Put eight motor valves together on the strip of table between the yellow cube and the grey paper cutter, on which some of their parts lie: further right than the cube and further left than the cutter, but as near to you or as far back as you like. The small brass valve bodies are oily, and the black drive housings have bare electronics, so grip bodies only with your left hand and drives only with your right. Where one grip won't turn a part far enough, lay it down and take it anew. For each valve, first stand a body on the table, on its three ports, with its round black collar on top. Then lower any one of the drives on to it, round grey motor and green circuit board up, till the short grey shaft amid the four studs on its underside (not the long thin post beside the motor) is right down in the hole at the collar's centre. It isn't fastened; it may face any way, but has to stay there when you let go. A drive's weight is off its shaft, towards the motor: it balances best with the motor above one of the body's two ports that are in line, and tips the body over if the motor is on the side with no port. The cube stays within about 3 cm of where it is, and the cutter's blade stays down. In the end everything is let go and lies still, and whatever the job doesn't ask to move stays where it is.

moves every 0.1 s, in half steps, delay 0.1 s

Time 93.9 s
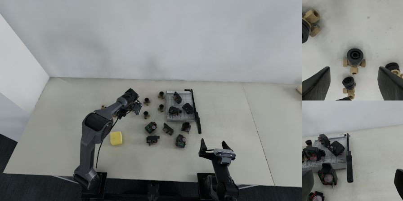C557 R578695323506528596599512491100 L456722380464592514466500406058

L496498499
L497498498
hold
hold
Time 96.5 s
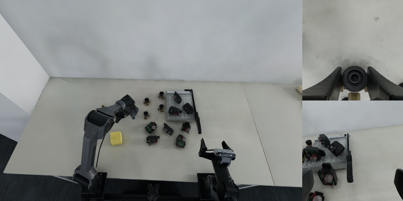C557 R578695323506528596599512491100 L449738382464592514464500407030

L502498501500500500487
L505468503503500499490
L507438504507500497490
L523428513520498492490
L540426522533496486490
L554442524539494481490
L564456524542496477490
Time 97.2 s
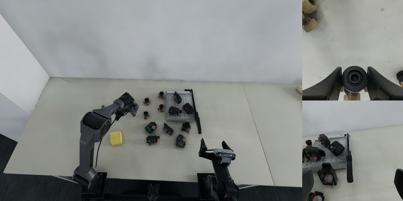C557 R578695323506528596599512491100 L452729384467592522467511406030

L572460522541498472490
L574458519539500471490
L580454513537502467490
L584452508536502464490
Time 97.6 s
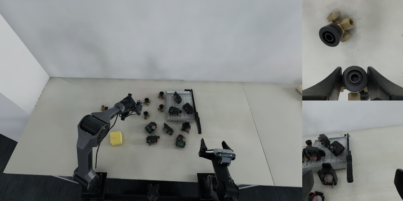C557 R578695323506528596599512491100 L462724387479589541473535410030

L588450502532504459490
L590450495531504458490
L593450488525506456490
L594448482523508455490
